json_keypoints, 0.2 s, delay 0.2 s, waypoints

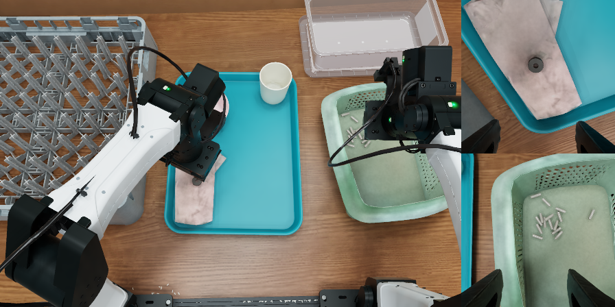R 327 -258 195, 42 -1 -91, -3 -100 0, 45. L 270 99 139, -1 0 -100, -48 -88 0, 55. Camera 9 19 868, 36 1 -93, -2 -100 -1
{"right": {"points": [276.7, -256.4, 304.0, 328.5, -224.9, 195.4, 326.5, -290.2, 195.2]}, "left": {"points": [270.3, 99.5, 259.2, 251.8, 66.6, 139.3, 287.6, 132.4, 139.1]}}

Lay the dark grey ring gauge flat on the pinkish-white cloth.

{"done": true}
